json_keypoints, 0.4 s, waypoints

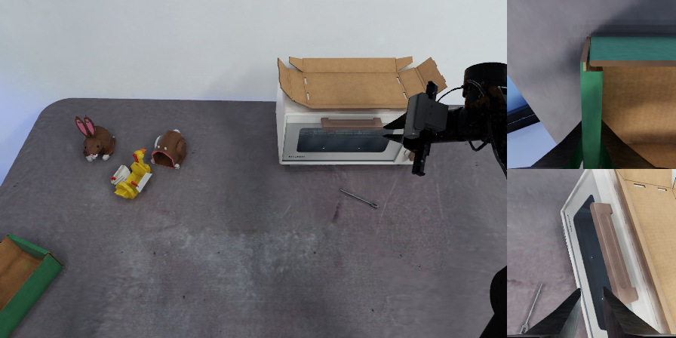R 488 -283 235, 52 53 -67, 85 -25 47, 17. L 138 526 38, -2 -5 -100, 92 -40 0, 8. Camera 3 -5 739, 62 -1 -79, -1 -100 1
{"right": {"points": [425.5, -346.9, 314.9, 472.5, -278.2, 226.5, 503.8, -287.3, 243.7]}, "left": {"points": [140.0, 532.1, 157.7, 150.5, 520.0, 37.9, 124.6, 531.2, 37.8]}}

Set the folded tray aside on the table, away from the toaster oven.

{"right": {"points": [447.5, -363.2, 316.4, 506.0, -293.8, 235.8, 532.4, -296.6, 260.9]}, "left": {"points": [141.7, 537.5, 155.9, 149.6, 532.4, 35.8, 131.2, 540.2, 36.0]}}
